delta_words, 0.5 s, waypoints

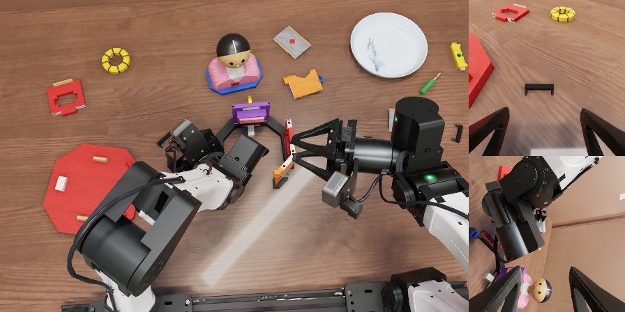R 98 629 230, -96 20 19, -14 -95 28, 47. L -128 810 304, -60 50 63, 72 -1 69, 70. Camera 850, -2 94 33, 100 2 0

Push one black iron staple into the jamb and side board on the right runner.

R right 0 open 1 L left 5 down 4 near 5 tipnear 1 open 1
